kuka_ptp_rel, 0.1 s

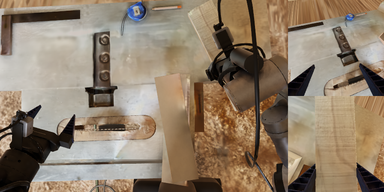R joints -43 -24 17 -95 -25 93 -83, 498 -160 82, 45 9 -89, 40 -91 11, 77. L joints 25 36 27 -142 56 60 97, 338 321 163, 77 -21 -60, -26 -97 0, 103. Camera 305 -5 873, 11 11 -99, 0 -99 -11

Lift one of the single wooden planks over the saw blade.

R: PTP_REL {A1 -0.15, A2 -0.55, A3 2.91, A4 -4.16, A5 0.01, A6 1.47, A7 -2.69}
R: GRIP(59.2)
